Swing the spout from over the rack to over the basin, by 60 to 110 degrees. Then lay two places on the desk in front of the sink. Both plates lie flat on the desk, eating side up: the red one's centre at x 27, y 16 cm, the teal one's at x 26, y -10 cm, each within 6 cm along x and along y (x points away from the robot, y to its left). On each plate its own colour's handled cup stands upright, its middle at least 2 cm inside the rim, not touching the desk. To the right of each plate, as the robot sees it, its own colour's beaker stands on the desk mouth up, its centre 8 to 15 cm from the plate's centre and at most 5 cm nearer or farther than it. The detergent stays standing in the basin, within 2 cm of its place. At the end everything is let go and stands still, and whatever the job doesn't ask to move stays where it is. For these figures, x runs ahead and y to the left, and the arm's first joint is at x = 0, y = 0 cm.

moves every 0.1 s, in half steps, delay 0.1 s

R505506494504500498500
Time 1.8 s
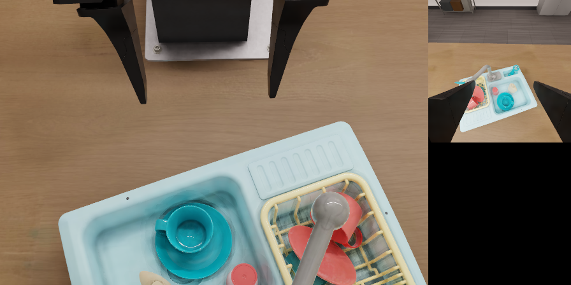C568 R500590300501565424400501499086

R520522476511504489500
R542544456518508480500
R561568445528512474500
R575582441534514473500
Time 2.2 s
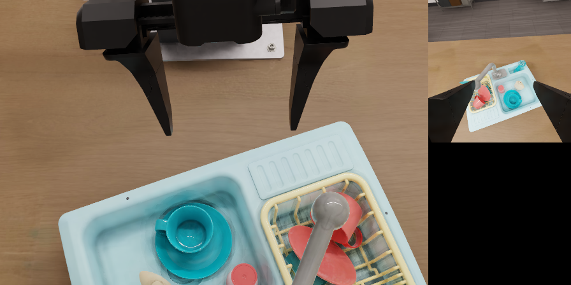C568 R505597294505572431401510504086

R582590445534516475500
R578590455533516481500
R564574468525514486500
R541548484515508493500
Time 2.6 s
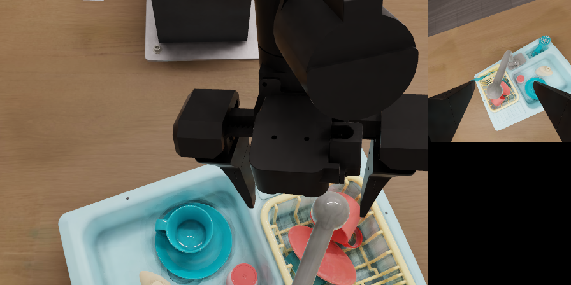C568 R521615284510585448404522519086

R515518493506504497500
R504502498
hold
hold
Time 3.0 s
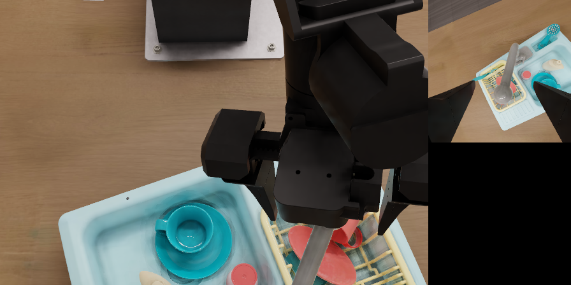C568 R524619283510587452405523522086

hold
R496510496500500500468
R491520491500498500468
R489526489500498502482
R489528489
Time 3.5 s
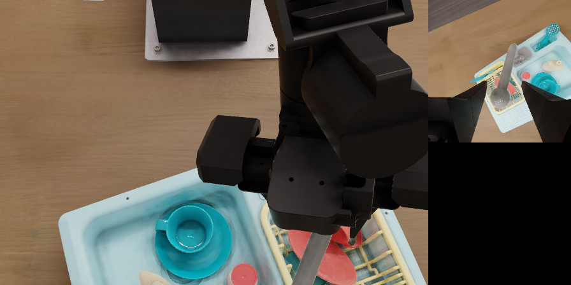C568 R523622282510587452405523522052

R491528489
R489526489500498500500
R489524489500496502500
R493518493
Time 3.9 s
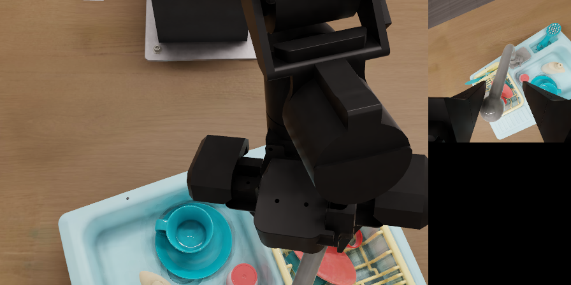C568 R521627280510587452405522521053

R486508501497490508500
R476504506495480514500
R474502506495478516500
R474502504497480516500
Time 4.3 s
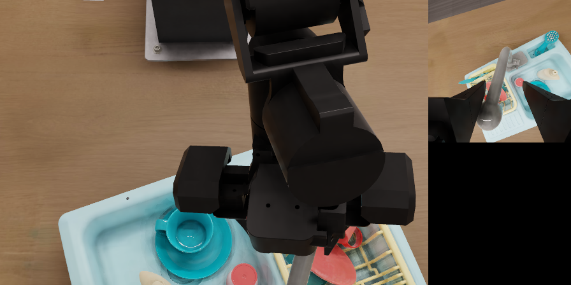C568 R517627279509586450402517512054

R474502504497478516500
R470502505497478516500
R470504501498478518500
R472502498498480518500
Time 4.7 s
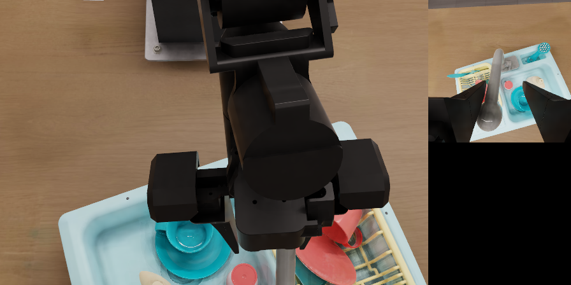C568 R512627279507585448400506497054

R472502496498478518500
R471502494498478518500
R471502492498478518500
R475498490496480518500
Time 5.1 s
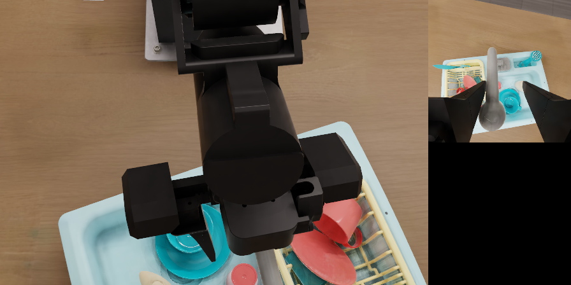C568 R506627279505585448402494482054

R477496488496478518500
R475496484496476520500
R481496486497480516500
R483496485498480518500
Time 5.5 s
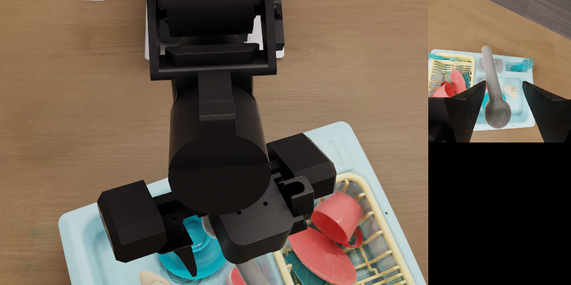C568 R501626276502584446408481467054

R482496481496476520500
R483498483498480518500
R482498481498480518500
R484498479498478518500
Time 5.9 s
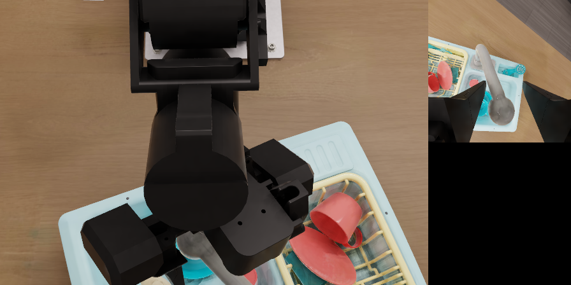C568 R498626273501583445416470454054

R488496483497480516500
R488496479497480516500
R488496475498478518500
R490496479498480518500
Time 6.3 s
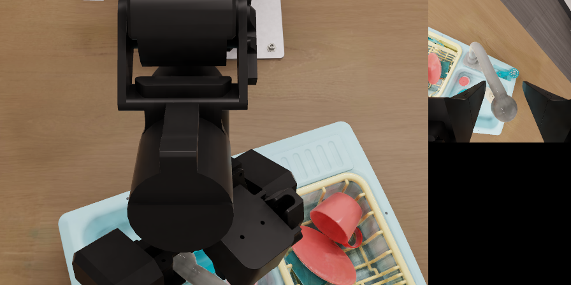C568 R496625269499582443428461443054

R492498479498480518500
R492498475498478518500
R494498476499478516500
R497466506499490508500
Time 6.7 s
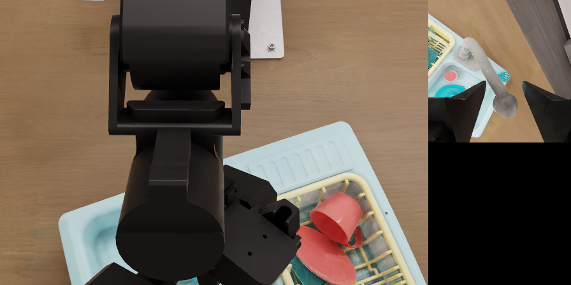C568 R494625264498582442443451434054

R503436534
R516420549492500501500
R529422552486500501500
R521456532492500501470
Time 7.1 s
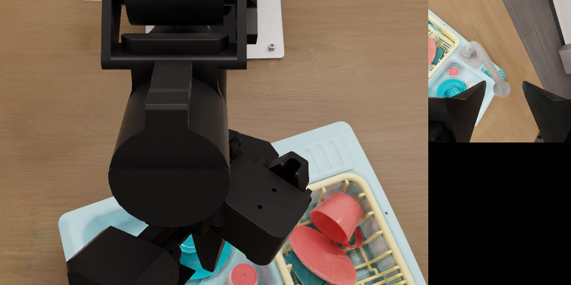C568 R496613270498579439446448434054

R505486510498500500470
R498500500500500500483
R500500500500500500505
hold
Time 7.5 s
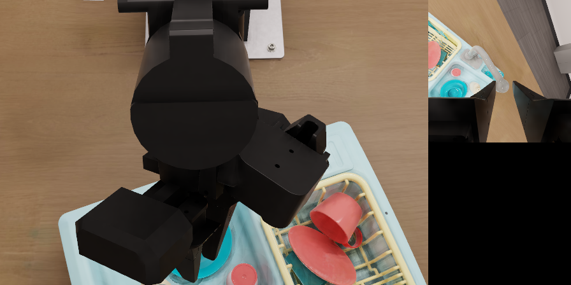C568 R497609273497578437446446435024

hold
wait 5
R514528503505500492500
R553596513520500470500
R594670538540502448500
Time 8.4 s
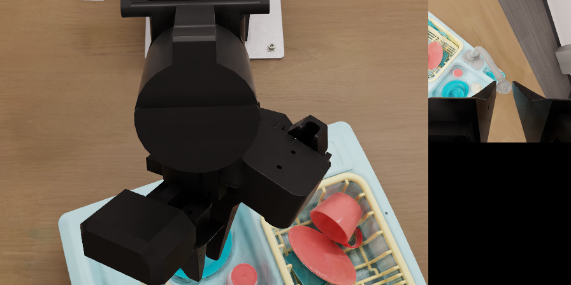C568 R499613273501579439444450434023

R612702571555506439500
R602678588555508445500
R568614570539508465500
R529548532517504485500
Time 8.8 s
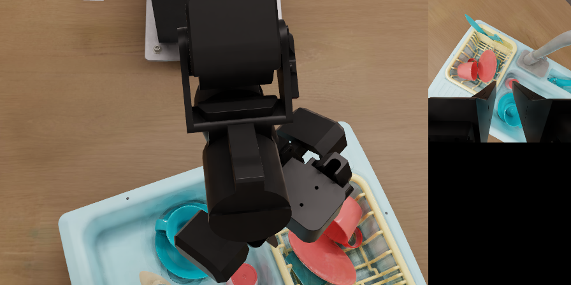C568 R519647287530590467430497429023

R504510506
hold
hold
hold
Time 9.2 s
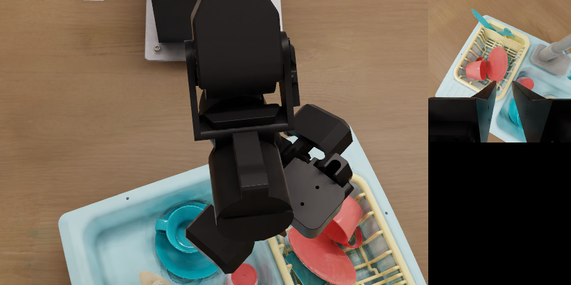C568 R521650290533590470429503429023

hold
R503506492
R508512481
R512516477
R512516477
R512516479
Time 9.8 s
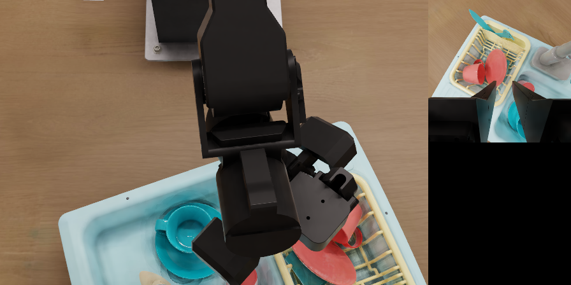C568 R523653287533590471430503429023

R512516477
R508512479
R509518485
R509522489
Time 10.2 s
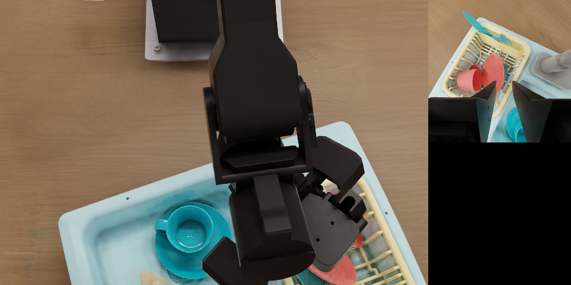C568 R525656283533590471430503429023

R511526489
R511526489
R511526489
R511526491
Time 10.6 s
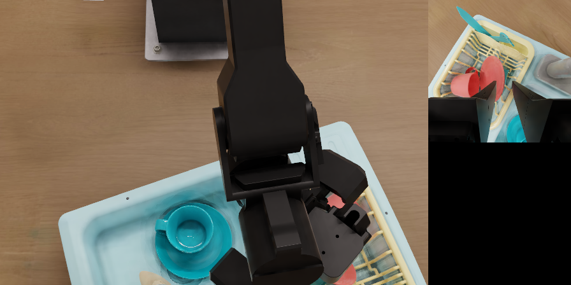C568 R527662281533590471430503429023

R511522491
R507516493
R503512494
R502506496
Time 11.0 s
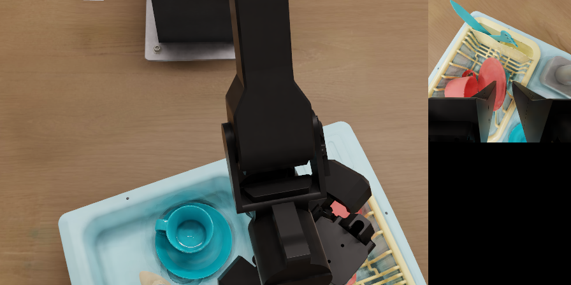C568 R528666280533590471430503429023

hold
R502500500500500500477
R500500500502500500477
R500500500502500500490
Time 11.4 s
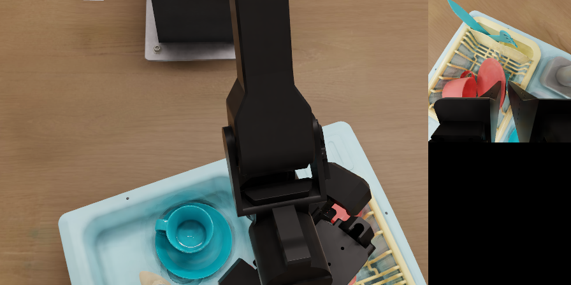C568 R529666279533590471430503429009

hold
hold
hold
R500490502498500498496
R504478504494500499496
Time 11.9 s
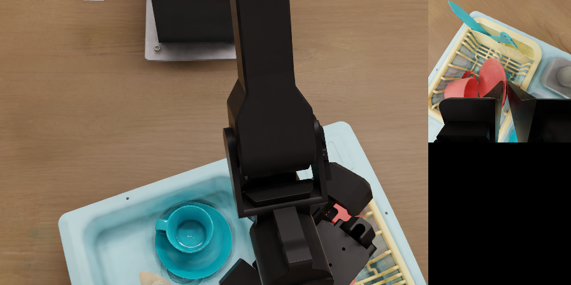C568 R529666279533590471430503429004

R506456505488500497496
R509440507484500495497
R511432509484500495497
R511432509484500495497
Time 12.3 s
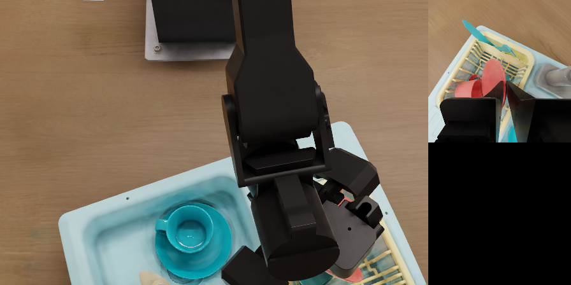C568 R530657280535586463430498429003

R515428515484500495497
R520426518482500496497
R539420533482500496497
R552414544481500494497
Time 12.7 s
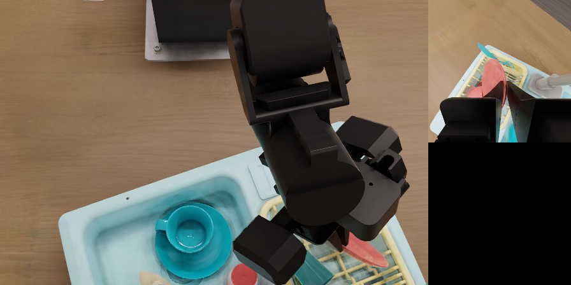C568 R534643283537580453429492430003

R559412551483500493497
R557412551483500493497
R557410551481500494497
R555412552481500494497
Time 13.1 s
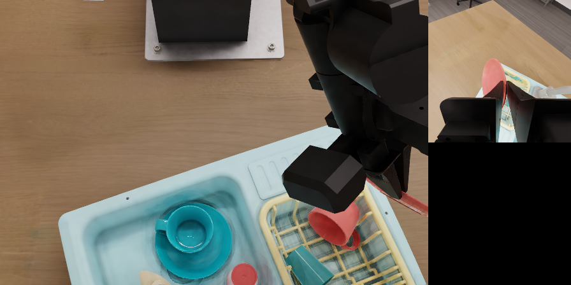C568 R545625292540572444429486431003

R555412552481500494497
R555412552481500494497
R554410550481500494497
R556408549481500494497
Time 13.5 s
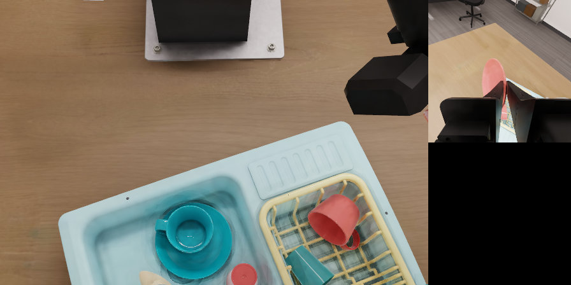C568 R557608302543562435429480433003

R533446531490500497497
R509480511
hold
hold
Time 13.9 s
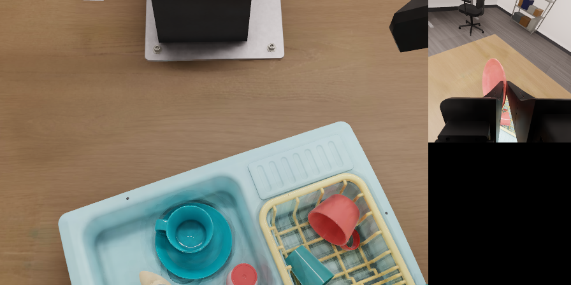C568 R562598307544557431428477435003

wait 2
R500504502500498502497
R501516506501494512497
R499540516504488524497
R496558524505482536497
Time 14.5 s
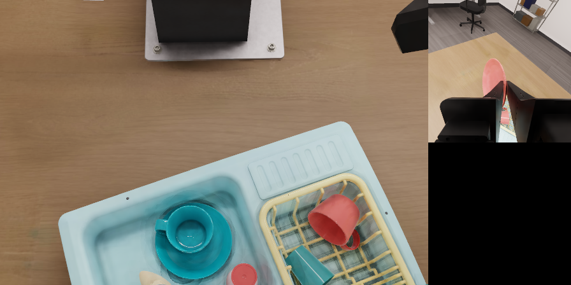C568 R563600308543560433431474432003

R491574533506476544497
R485584541506468552497
R478592548509462557497
R473594555511456561497
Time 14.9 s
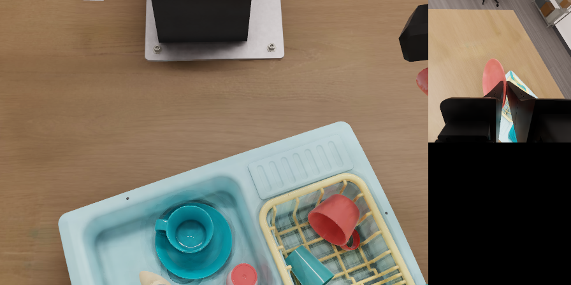C568 R560615315534575443456459420003

R467592563513452563497
R460590568515448563497
R454582568517444561497
R450572567519442559497
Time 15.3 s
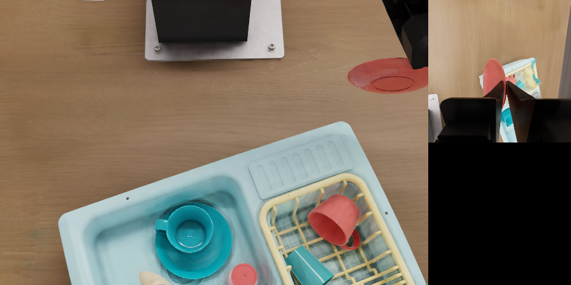C568 R553632328516591461505460409003

R447562565521444556497
R449552561520446550497
R450542554520450544497
R454532546519456538497
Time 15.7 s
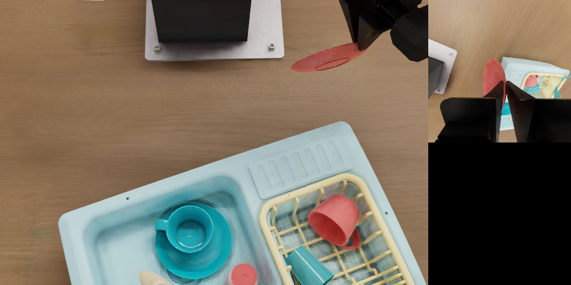C568 R543644341493597476551483416003

R459522538519464531497
R470514527514474523497
R481508516509484513497
R493504507503494506497
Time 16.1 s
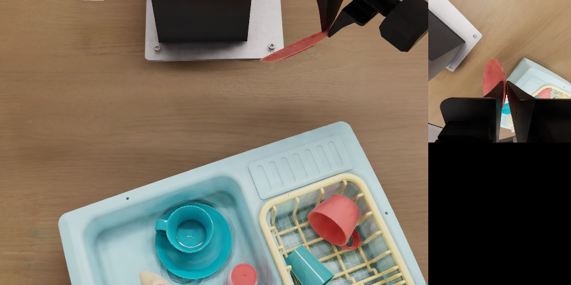C568 R536647348480597484571503430003

R496502502
hold
hold
hold
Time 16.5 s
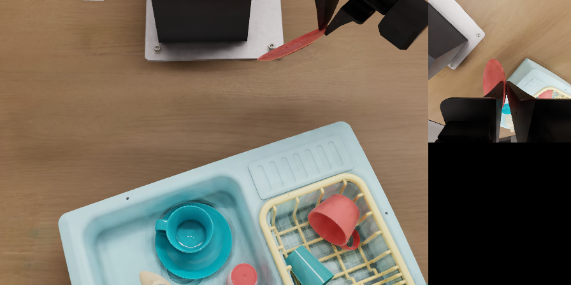C568 R536648348478596484572505431003

R500502498502498502497
R502506498507488507497
R504512496511478515497
R503518494518468525497
R503524492525460530497
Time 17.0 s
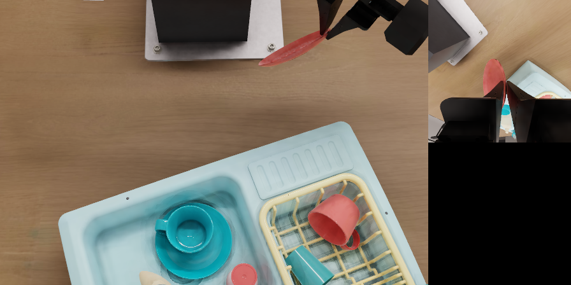C568 R536649347473596487578513439003

R505530490531452533497
R505534490537450537497
R503538492539448537497
R501542494543448534497
